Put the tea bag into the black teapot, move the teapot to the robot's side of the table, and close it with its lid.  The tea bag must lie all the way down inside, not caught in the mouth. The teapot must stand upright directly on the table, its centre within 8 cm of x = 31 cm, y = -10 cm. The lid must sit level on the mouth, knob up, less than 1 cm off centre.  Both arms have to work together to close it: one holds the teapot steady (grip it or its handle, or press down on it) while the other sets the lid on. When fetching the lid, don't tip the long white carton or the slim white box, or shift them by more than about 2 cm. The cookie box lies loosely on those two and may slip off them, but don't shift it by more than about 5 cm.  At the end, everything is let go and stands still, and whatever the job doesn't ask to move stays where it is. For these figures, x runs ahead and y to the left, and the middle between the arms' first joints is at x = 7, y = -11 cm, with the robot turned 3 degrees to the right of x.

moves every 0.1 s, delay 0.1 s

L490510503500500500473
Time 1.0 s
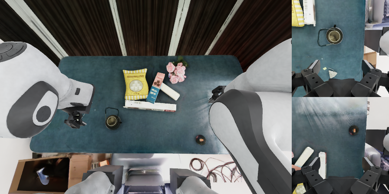C566 R563620283502600500497500400085e556538164 L437626286499600495494495400085e431537172

L480519505501500500473
L463537509501501500477
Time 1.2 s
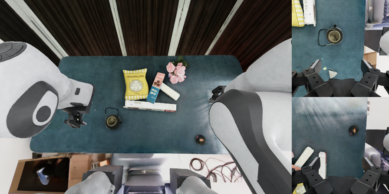C566 R563620283502600500497500400085e556538164 L437626286499600496495496400077e431537172

L448552512501501500486
L438564513
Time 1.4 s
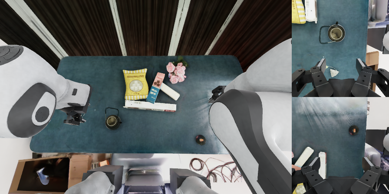C566 R563620283502600500497500400085e556538164 L432629288499600497495497400060e431536174

L434570514500502500500
L433572515
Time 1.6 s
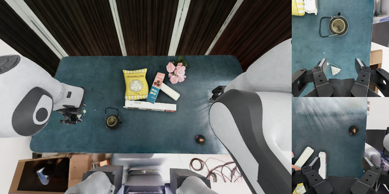C566 R563620283502600500497500400085e556538164 L420640291500600499495499400058e431533181

L434573516
L435571517499503500500
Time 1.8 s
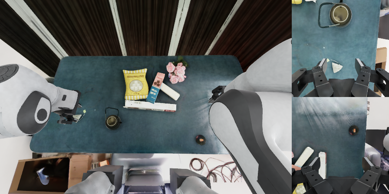C566 R563620283502600500497500400085e556538164 L413647293500600500495500400058e430532187

L436570517
L443561516499502501500
